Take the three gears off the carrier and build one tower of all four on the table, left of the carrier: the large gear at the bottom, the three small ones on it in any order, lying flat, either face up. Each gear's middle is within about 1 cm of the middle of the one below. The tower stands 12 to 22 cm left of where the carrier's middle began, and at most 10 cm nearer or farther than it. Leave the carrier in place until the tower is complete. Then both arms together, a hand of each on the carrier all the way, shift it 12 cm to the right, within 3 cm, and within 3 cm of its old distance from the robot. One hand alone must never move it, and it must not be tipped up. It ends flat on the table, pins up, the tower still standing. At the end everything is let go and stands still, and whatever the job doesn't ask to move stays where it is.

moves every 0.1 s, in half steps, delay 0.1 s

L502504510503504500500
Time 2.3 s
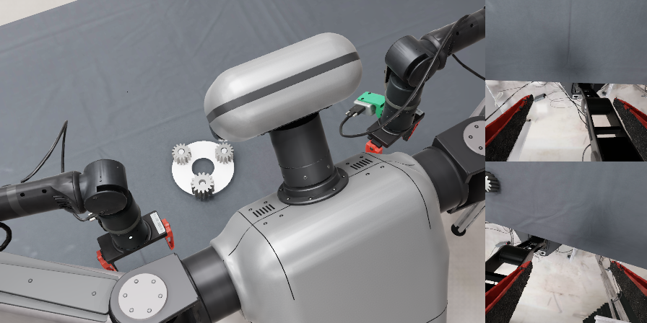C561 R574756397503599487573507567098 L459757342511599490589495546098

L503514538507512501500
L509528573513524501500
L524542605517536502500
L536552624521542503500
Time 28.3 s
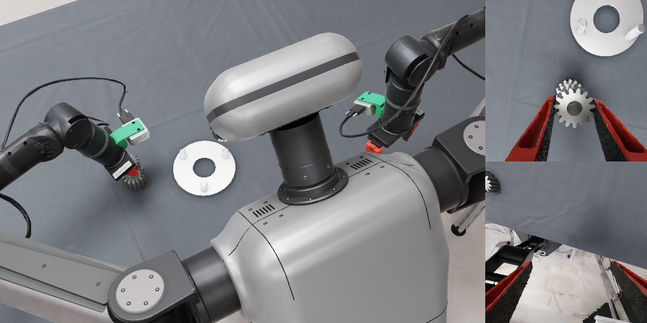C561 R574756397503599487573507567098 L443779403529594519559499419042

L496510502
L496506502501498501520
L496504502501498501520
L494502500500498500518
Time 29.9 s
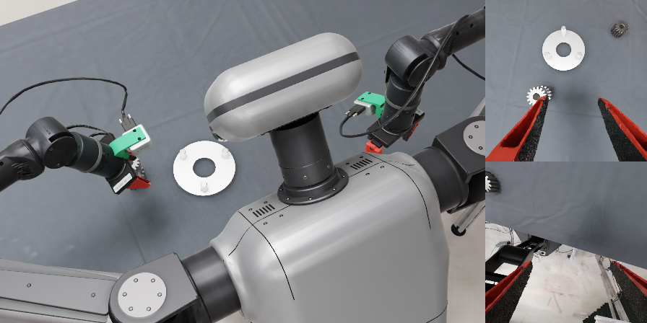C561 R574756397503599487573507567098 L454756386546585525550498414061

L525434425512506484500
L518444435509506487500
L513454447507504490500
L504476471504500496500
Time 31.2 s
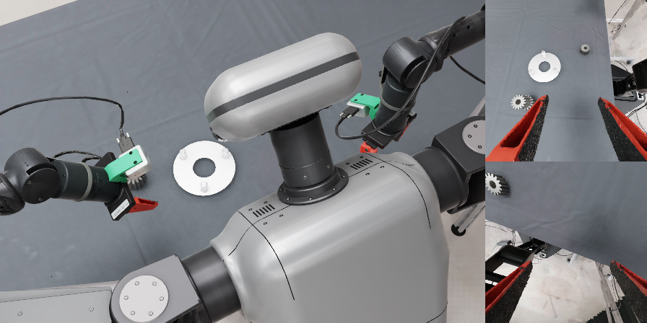C561 R567759398493599487565514575098 L460742370558577529545500411061

R416556486496464537500
R408560479498460541500
R405562471501456544500
R406562464504454547500
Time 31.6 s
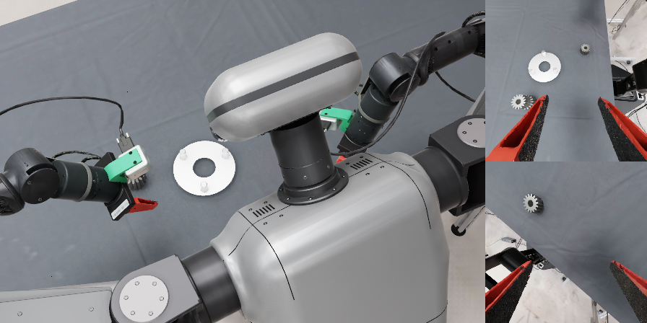C561 R551768397472595484539526588098 L460742370557577529545500411061

R407558457507454549500
R414554449510456549500
R422548443512460549500
R432542438514462545500
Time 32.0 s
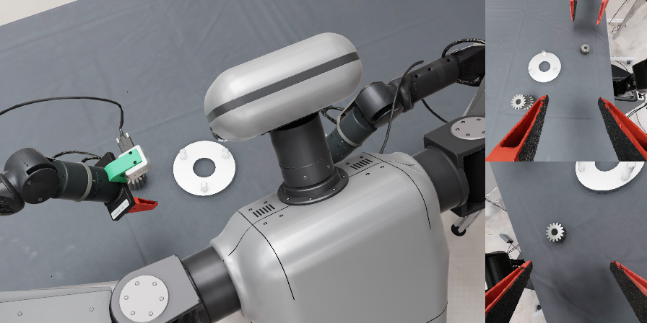C561 R530778390443579479494521598098 L460742370557577529545500411061

R444534436515466540500
R455526440515472537500
R465520447512478532500
R477516457508484521500
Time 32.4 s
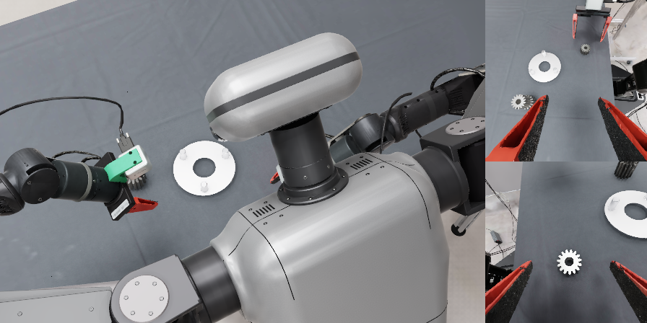C561 R521782381429566475471505596098 L460742370557577529545500411061

R486510471503490511500
R492504485500496506500
R497502494
hold
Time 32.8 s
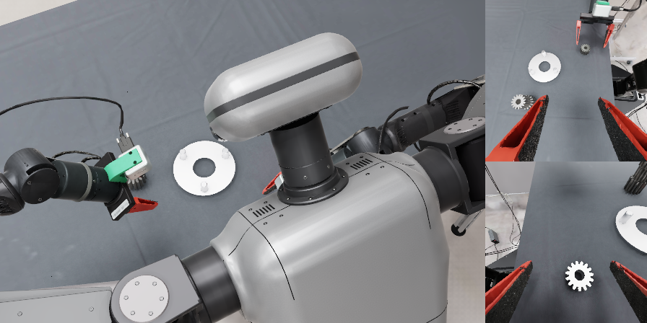C561 R519784377426562473466500594098 L460742370557577529545500411061

hold
hold
R496506504500500500488
R495514512500500500488
R495518512500500500482
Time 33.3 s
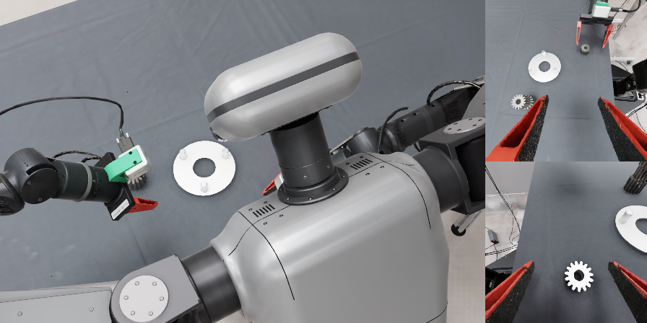C561 R519785378426561473466500594090 L460742370557577529545500411061

R496520510500500500488
R496522504500498500485
R497524503499500499490
R497524500497500500489
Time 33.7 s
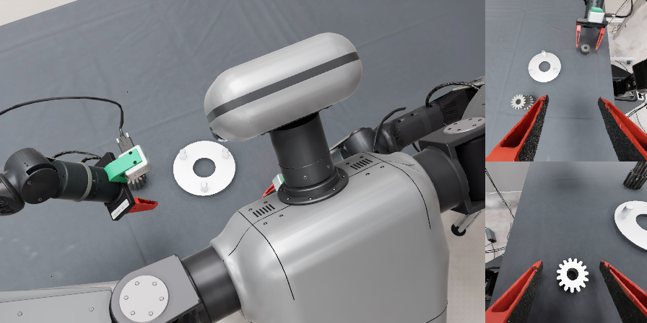C561 R518789380426562473466499594068 L460742370557577529545500411061

R497524500499500501493
R500524500499500499492
R500524497499500499494
R499514499500500500460
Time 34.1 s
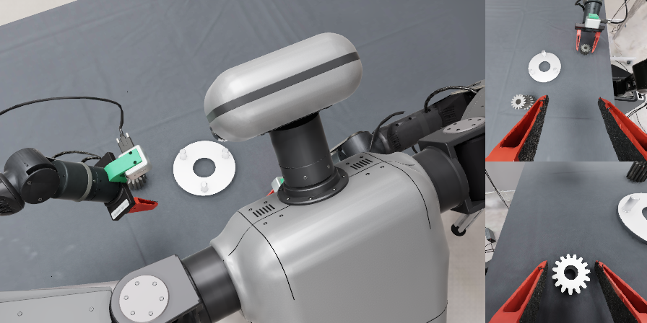C561 R518793380426561473466500594058 L460742370557577529545500411061

R500506497500500500460
R500500497500500500460
R500500497500500500460
R499500499500500500460
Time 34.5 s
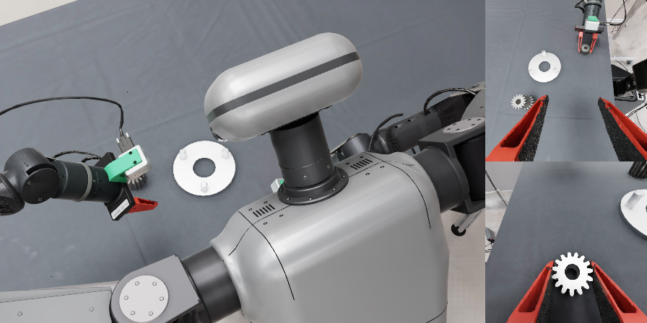C561 R518795380426561473466500594042 L460742370557577529545500411061

R499500499500500500460
R500490497
R499480499
R493464505
R483446507
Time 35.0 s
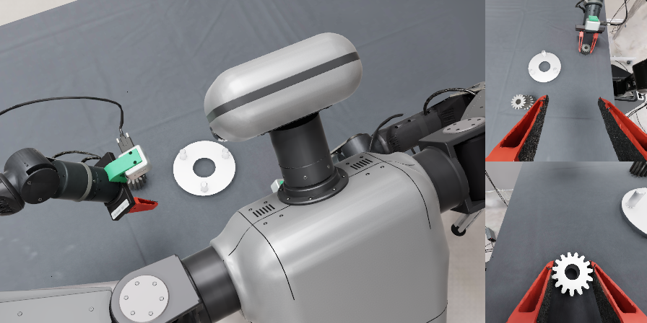C561 R518794380427563473466501594042 L460742370557577529545500411061

R450432520
R422426529
R414428527503496508490
R425436521503494508490
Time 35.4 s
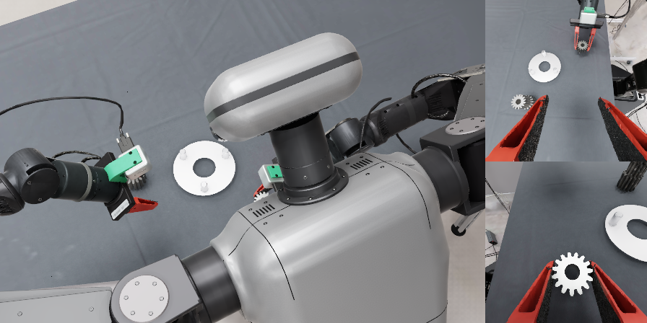C561 R508782384426562473467501594042 L460742370557577529545500411061

R458464511
R481480507
R493492502
R497494503
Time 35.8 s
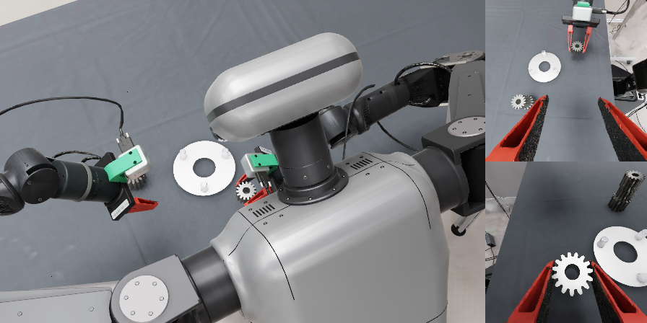C561 R503778385426562473465500594042 L460742370557577529545500411061

R496494502
R496494502
R497494500
R497496500
hold
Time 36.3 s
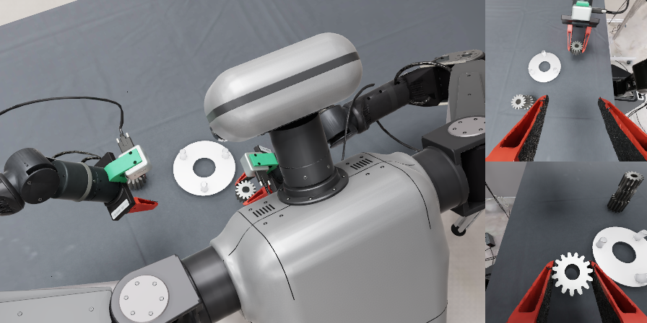C561 R503778386426562473465500594042 L460742370557577529545500411061

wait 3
R479500511500504500490
R426500541501512499490
R358492571501520499490
R303470589504524501490
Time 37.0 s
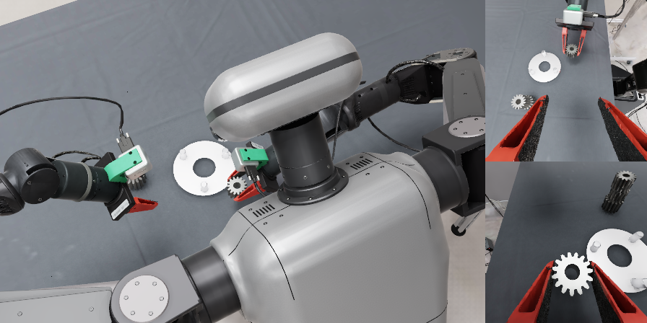C561 R491779393425563479475503597042 L460742370557577529545500411061

R284444575504522504490
R304430549506518505490
R365440518506510505490
R436468499
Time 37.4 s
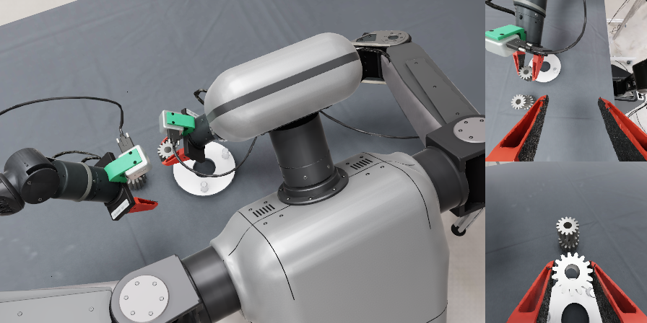C561 R459770405422562490489501599042 L460742370557577529545500411061

R483494498
R500506508
R502504510
R502504507
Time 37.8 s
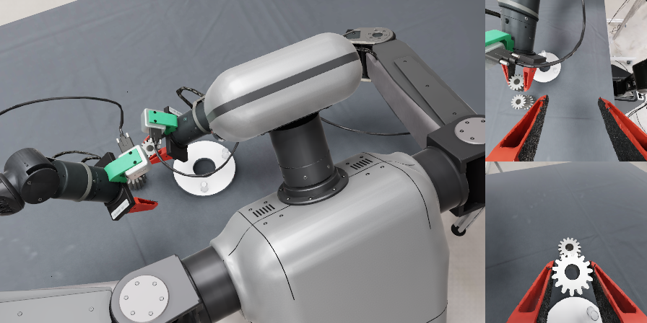C561 R454768404421561491488500599042 L460742370557577529545500411061

R502502504
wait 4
R490502496
R478502494
R471502490
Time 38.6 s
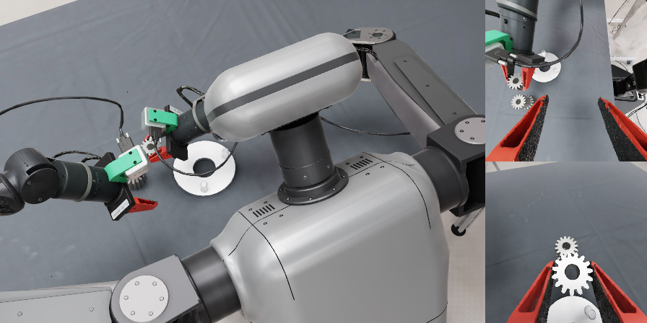C561 R453769406422562492490500600042 L460742370557577529545500411061

R468502482
R468502482
R468502482
R468504482
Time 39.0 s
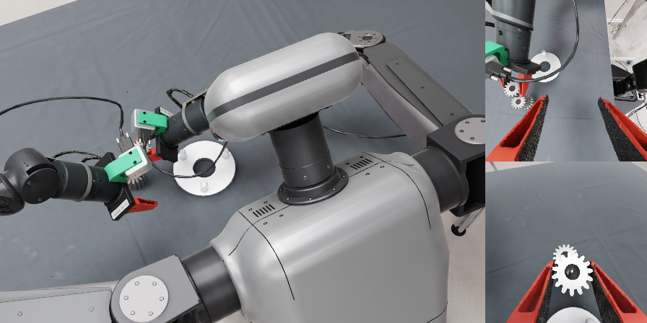C561 R449769405422562493490500600042 L460742370557577529545500411061

R468504482
R471508479
R473512479
R484514482
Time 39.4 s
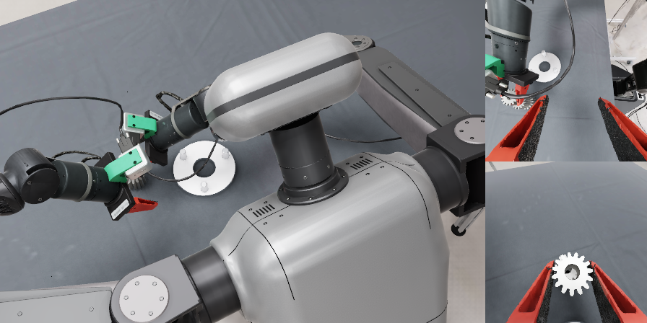C561 R444771403422562493490500600042 L460742370557577529545500411061

R491512486
R495510493
R495508493
R497504492499498501520
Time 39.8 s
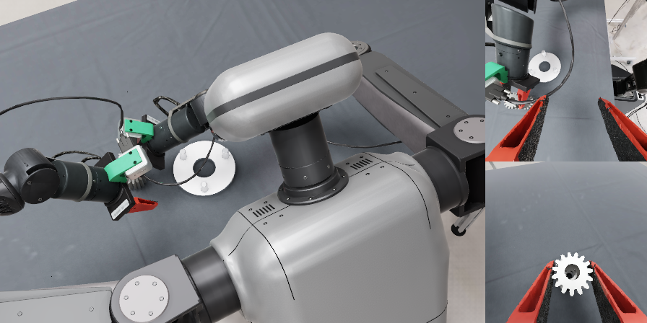C561 R442773403422562492490500599042 L460742370557577529545500411061

R498504493497498500520
R498500493497500500518
R501500496
R501490493
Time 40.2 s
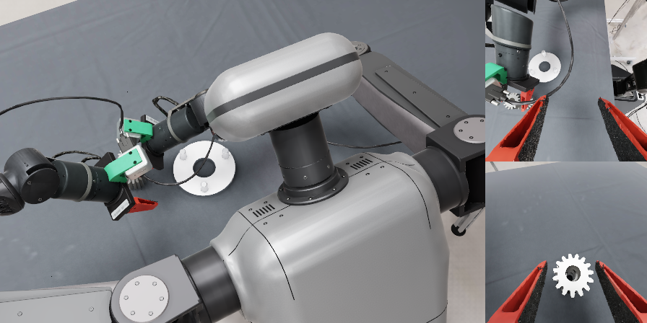C561 R442773403421561491489500599061 L460742370557577529545500411061

R501480496
R501452499
R500432500
R500418503
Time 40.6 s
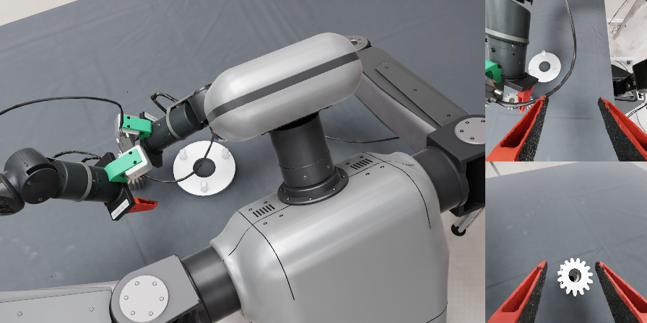C561 R442767401421561491490501599061 L460742370557577529545500411061

R500418506
R500432506
R502444507
R503470503
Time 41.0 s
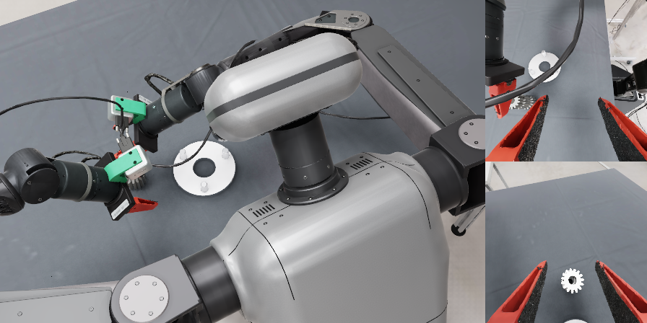C561 R441752402421561491489501599061 L460742370557577529545500411061

R503490503
R504504501
R504506501
R504506501
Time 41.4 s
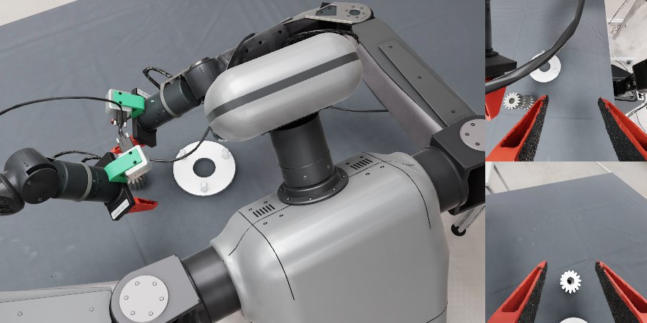C561 R441749402421560491489500599061 L460742370557577529545500411061

R503506500
R503506500
R501504499
hold
hold
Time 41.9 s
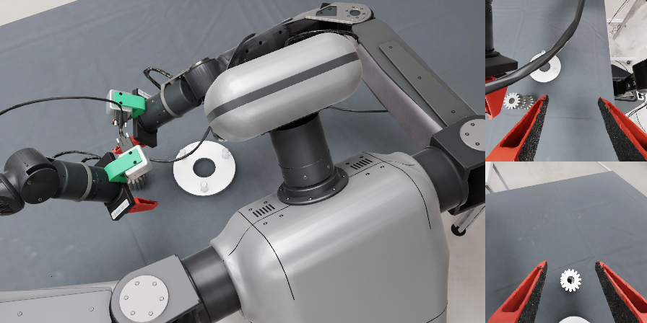C561 R441750402421561492489500599061 L460742370557577529545500411061

hold
R512512508
R541538532500504500500
R584574562499512501500
R630608583497518500500
R667632584496520496500
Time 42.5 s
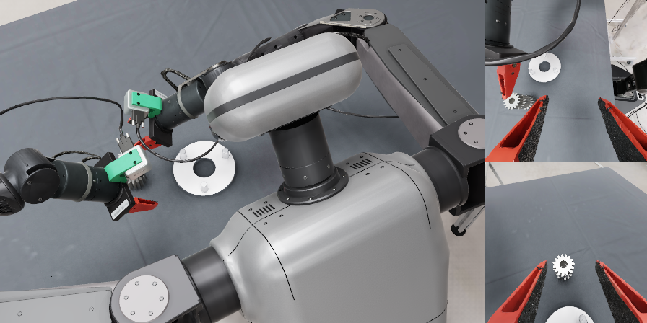C561 R451758408420560494493499600061 L460742370557577529545500411061

R685634570495520493500
R684620550498520490500
R660594529500516492500
R608560514500510494500
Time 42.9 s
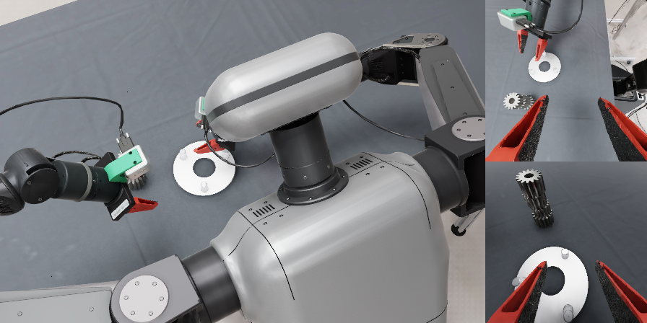C561 R482780419422563503504500600061 L460742370557577529545500411061

R550528505
R511504499
R497494497
R496494499
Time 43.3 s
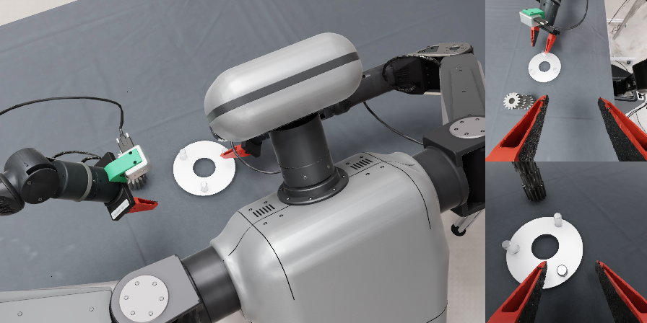C561 R493786420424565506508500600061 L460742370557577529545500411061

R496496499
R496496499
R497496500
hold
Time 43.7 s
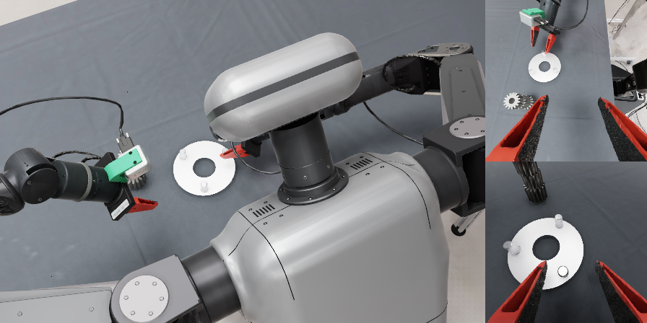C561 R492786420424564505507500600061 L460742370557577529545500411061

L501510511
L503538538
L516580571499500501500
L541618591
L573642595496504499500
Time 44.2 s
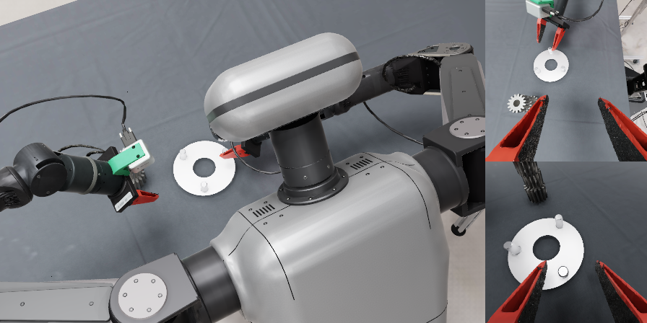C561 R492786420424564505507500600061 L460752379555578531547502412061

L598652586496506496500
L615642569498506493500
L611616547500506492500
L583574524500504494500
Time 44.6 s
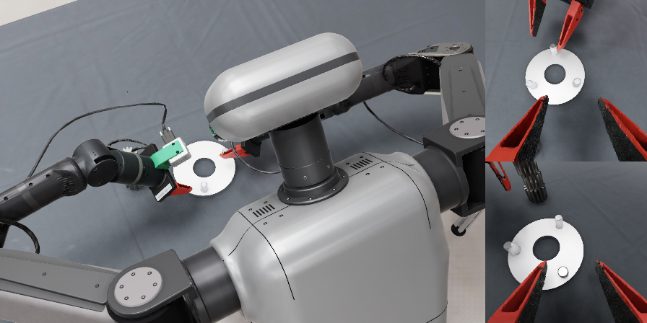C561 R492786420424564505507500600061 L474779395556578530546501411061

L543532509
L516508503
L503502503
hold
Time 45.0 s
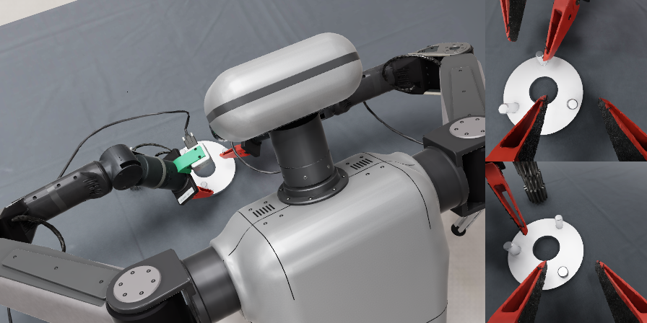C561 R492786420424564505507500600061 L482786397558577528545500411061

hold
R497510494500500500489 L501510501500500500489
R497520489500500500489 L504520501500500500489
R496526483499498499483 L506526500500500500483
R496530480499500499488 L508526497500502500489
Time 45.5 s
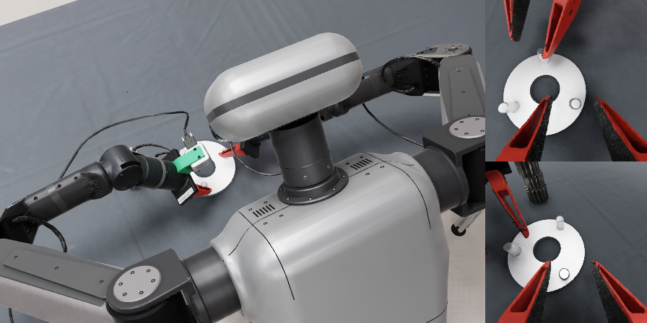C561 R492786419423564506507499600049 L482788398557577529546500411049

R498528487499500499486 L507522498500502500486
R500528492499500499491 L506520500501502499492
R503522497499500499488 L504516501501502499488
R503516497499500499492 L503512500499500499492
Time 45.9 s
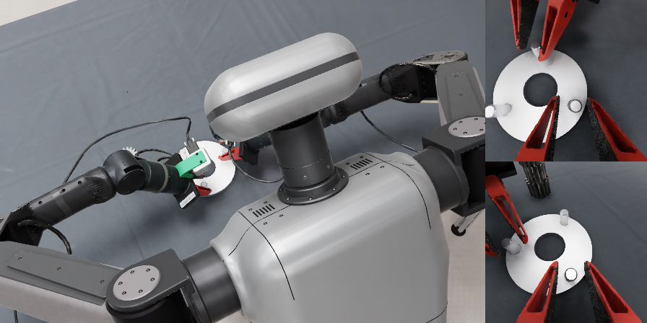C561 R491791418423564505506500600031 L482792398557577529545500411032

R501510496499500499471 L503504500499500499470
R500506497499500499474 L504502498500500500474
R500506497499500499486 L503500500501500501487
R500506497500500500486 L503500500501502499487
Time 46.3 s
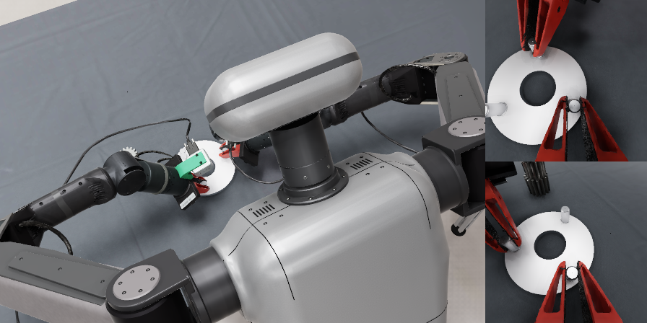C561 R491791418423564505506500600014 L482793398557577528545499411014

R500504497500500500486 L503500500501502499487
R510504501 L512500505
R520504505 L522500509
R529504510 L532500513
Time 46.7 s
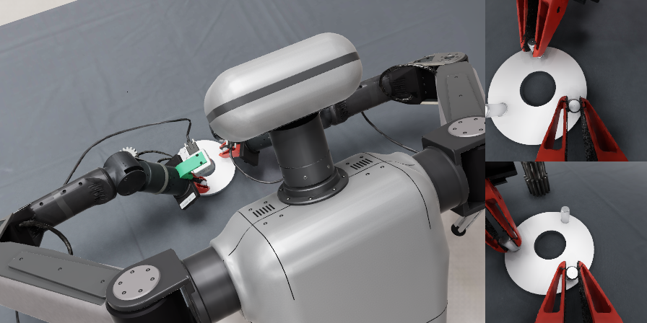C561 R492791418423564505506499600014 L483793398557577529545500411014

R532504513 L535500512
R533506514 L535500512
R533506511 L535500512
R533506511 L535500512
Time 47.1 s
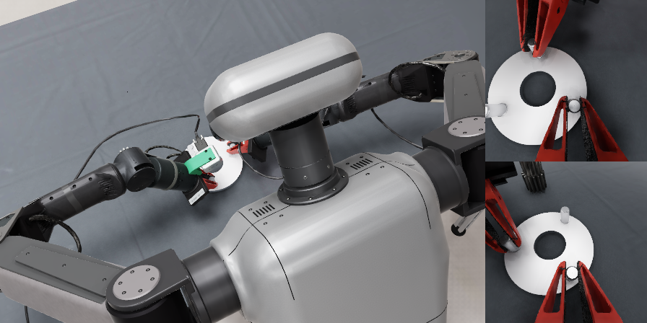C561 R496791421423563505506499600014 L487793400557577529545500411014

R533506511 L536500511
R533506511 L536500511
R535506512 L535500512
R535506512 L535500512
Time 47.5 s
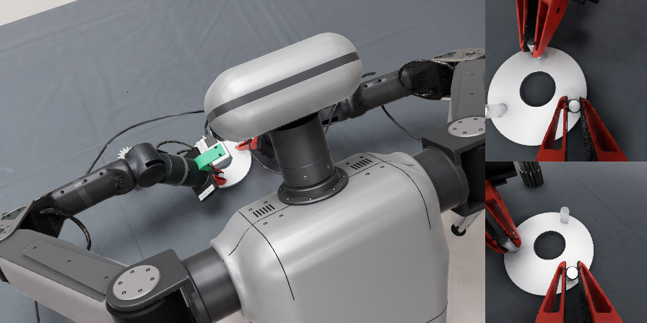C561 R501791423422563505506499600014 L493793403557577529545500411014

R536506511 L535500512
R535506512 L535500512
R533506511 L535500512
R533506511 L535500512
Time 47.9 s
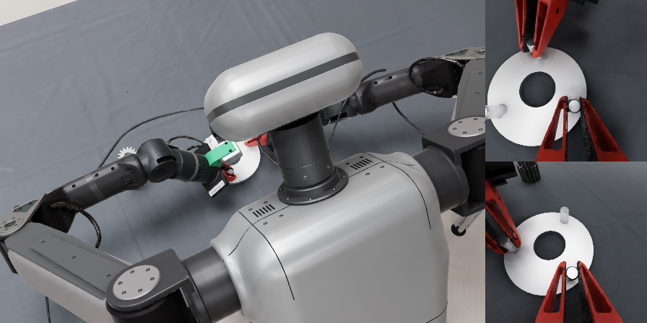C561 R506791426422563505506499600014 L498793405557577529545500411014

R535506512 L535500512
R536506511 L533500514
R535506512 L532500513
R533506511 L532500513
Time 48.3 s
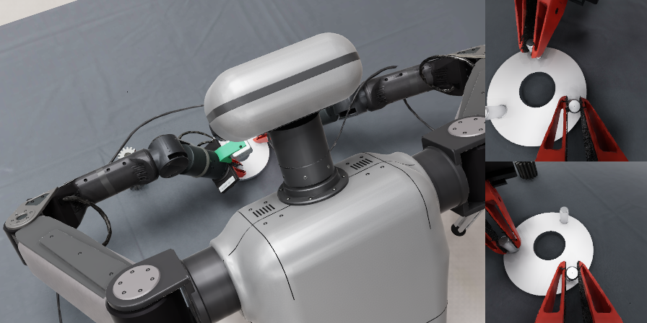C561 R511791428423563505506499600014 L502793407558577529545500411014

R533506511 L529500513
R533506511 L530500514
R533506511 L530500514
R523504505 L519500509
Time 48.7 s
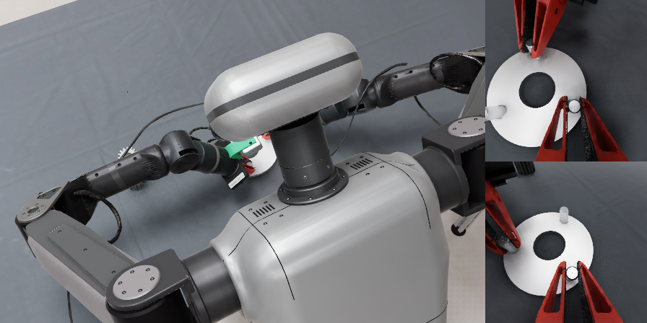C561 R516791430423563505506499600014 L508793410558577529544500410014

R513504501 L510498504
R507502498499502499526 L504498501500500500527
R506502497499502499526 L503498500500500500527
R504498498499500499527 L501494501500500500527
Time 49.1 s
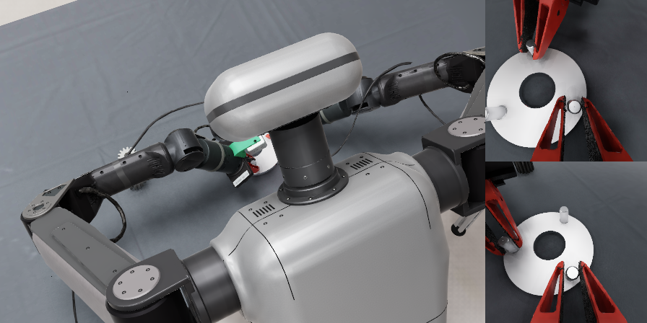C561 R517792431423563505506500600027 L509793410558576529545500410028

R504492501499500499510 L500490500499500501510
R503472503500500500508 L500474500499500501508
R503456506503500500505 L500458500500500500505
R508440515 L495440493
